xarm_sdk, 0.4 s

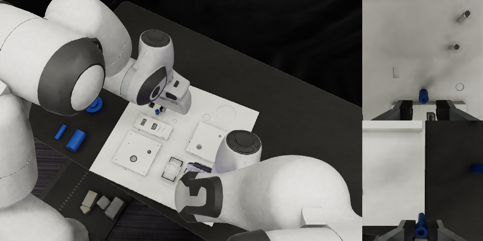R 301 -47 80, -18 -2 -98, 11 -99 0, 12. L 460 250 59, -11 -1 -99, 11 -99 0, 24. Camera 37 -89 1035, 38 23 -89, 52 -86 0
right.set_servo_cartesian([300.9, -47.4, 79.7, -180.0, 10.4, 6.5])
right.set_gripper_position(126)
left.set_servo_cartesian([459.8, 250.4, 59.0, 179.8, 6.1, 6.3])
left.set_gripper_position(260)

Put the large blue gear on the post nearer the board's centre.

right.set_servo_cartesian([317.7, 64.6, 78.5, -180.1, 10.8, 6.4])
right.set_gripper_position(0)
left.set_servo_cartesian([417.5, 335.4, 77.4, 179.7, 3.6, 6.4])
left.set_gripper_position(576)
